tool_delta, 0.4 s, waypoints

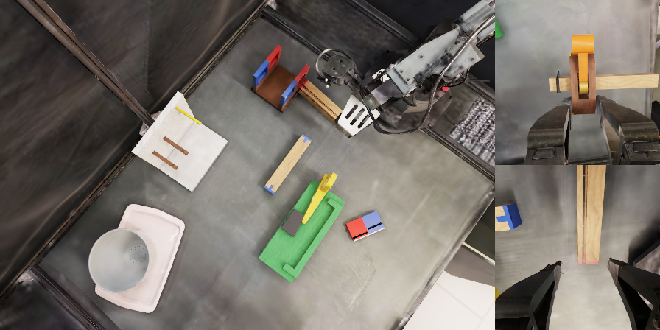R 235 695 236, -7 100 3, 66 3 75, 47. L 138 640 -267, 3 100 5, 67 1 -74, 24. Camera 766, 0 98 18, 100 0 0

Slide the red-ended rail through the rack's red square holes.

R498507544498503502501 L500500500500500500476
